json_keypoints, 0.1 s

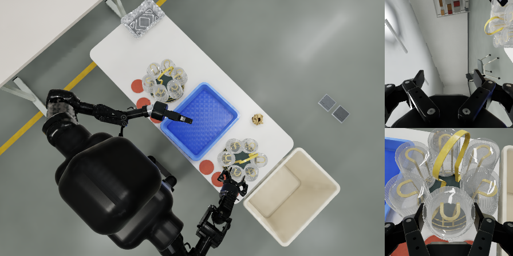R 328 -340 175, 71 15 -69, 21 -98 0, 69. L 322 -34 381, 45 -89 3, 15 4 -99, 87. Camera 211 -150 1388, 9 9 -99, 72 -70 0
{"right": {"points": [243.7, -357.6, 258.2, 318.9, -296.1, 174.9, 337.7, -383.2, 175.2]}, "left": {"points": [268.6, 73.4, 377.4, 330.4, -31.7, 328.7, 314.1, -36.0, 433.9]}}

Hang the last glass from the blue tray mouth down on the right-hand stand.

{"right": {"points": [243.4, -356.3, 254.2, 319.8, -300.9, 171.1, 335.8, -374.3, 170.9]}, "left": {"points": [268.5, 73.3, 377.6, 330.5, -31.6, 328.3, 314.1, -36.1, 434.4]}}
